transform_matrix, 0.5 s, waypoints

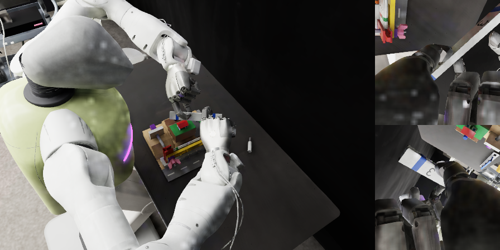R 403 -176 338, 54 63 -56, -30 -48 -82, 41, tips -45 -67 202, -41 -116 200, -20 -74 103, 1 -77 96, 20 -84 87. L 365 -99 315, 23 -60 -76, -50 -74 44, 8, tips -40 84 194, -39 100 194, -20 74 102, 0 76 96, 18 82 86. Camera 68 -598 1023, 30 52 -80, 86 -50 0
right matrix: 0.788 -0.298 0.539 0.403 -0.612 -0.483 0.626 -0.176 0.074 -0.823 -0.563 0.338; gripper: 0.041; thumb: -0.045 -0.067 0.202; index: -0.041 -0.116 0.200; middle: -0.020 -0.074 0.103; ring: 0.001 -0.077 0.096; little: 0.020 -0.084 0.087
left matrix: 0.833 -0.505 0.228 0.365 -0.286 -0.744 -0.604 -0.099 0.474 0.438 -0.764 0.315; gripper: 0.008; thumb: -0.040 0.084 0.194; index: -0.039 0.100 0.194; middle: -0.020 0.074 0.102; ring: 0.000 0.076 0.096; little: 0.018 0.082 0.086

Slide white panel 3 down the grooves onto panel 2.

right matrix: 0.788 -0.298 0.539 0.402 -0.612 -0.483 0.626 -0.176 0.074 -0.823 -0.563 0.338; gripper: 0.044
left matrix: 0.905 -0.161 0.394 0.370 -0.121 -0.985 -0.125 -0.090 0.409 0.066 -0.910 0.190; gripper: 0.000
